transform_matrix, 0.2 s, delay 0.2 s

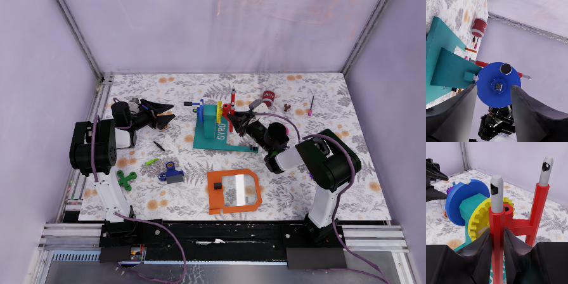R 389 -36 181, 71 68 15, 69 -72 0, 14. L 441 198 131, 69 -70 -20, 30 3 95, 39. Camera -194 15 965, 51 2 -86, 1 -100 -1
right matrix: -0.111 0.693 0.712 0.389 -0.106 -0.721 0.685 -0.036 0.988 0.001 0.154 0.181; gripper: 0.014
left matrix: 0.659 0.298 0.690 0.441 0.717 0.027 -0.697 0.198 -0.226 0.954 -0.196 0.131; gripper: 0.039

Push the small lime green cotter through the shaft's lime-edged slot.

right matrix: -0.110 0.693 0.713 0.389 -0.107 -0.721 0.684 -0.036 0.988 -0.001 0.153 0.181; gripper: 0.000
left matrix: 0.363 0.610 0.704 0.431 0.823 0.145 -0.550 0.248 -0.437 0.779 -0.450 0.102; gripper: 0.056
